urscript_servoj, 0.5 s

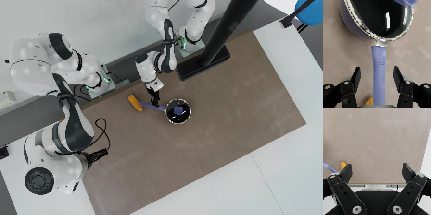R joints 0 -6 -5 -88 0 83 -3, 513 -435 424, 0 2 -100, 0 -100 -2, 88. L joints 30 -37 -93 -135 -9 157 -123, 358 -62 111, 59 -3 -81, 71 -45 54, 60. Camera 535 -117 1192, -13 6 -99, 43 90 0
servoj([0.0066, -0.1074, -0.0859, -1.5427, 0.0057, 1.4477, -0.0589]) # right
rq_move(0) # right
servoj([0.5187, -0.6510, -1.6294, -2.3649, -0.1522, 2.7429, -2.1393]) # left
rq_move(81) # left

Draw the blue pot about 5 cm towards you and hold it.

servoj([0.5327, -0.7008, -1.6442, -2.3499, -0.1510, 2.7488, -2.1691]) # left
rq_move(82) # left
